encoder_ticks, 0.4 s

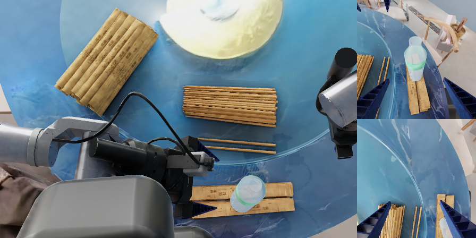R joints -81 -109 88 -114 -90 70 28, 272 -475 175, 0 -26 -96, -100 2 0, 91. L joints -73 36 -77 -120 69 32 87, 172 -190 184, -20 -81 -54, -98 17 11, 103. Camera 96 -105 1084, 24 -2 -97, -9 -100 0
1130,811,3053,752,1028,2847,2369,91,1213,2458,1169,685,2836,2413,3035,103

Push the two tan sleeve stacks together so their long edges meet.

done
